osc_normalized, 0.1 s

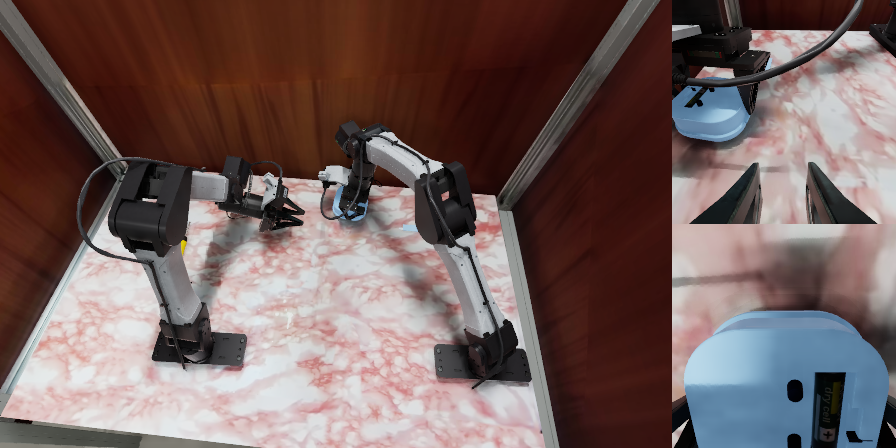R 406 -17 38, 0 15 -99, 98 -18 -2, 96. L 314 118 92, 0 -94 -34, -100 -1 2, 30. Camera -190 -4 849, 54 3 -84, 5 -100 0

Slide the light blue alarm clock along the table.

[-0.066, -0.005, -0.003, -0.001, 0.001, 0.028, -0.86, 0.000, 0.000, 0.000, 0.000, 0.000, 0.000, 0.40]
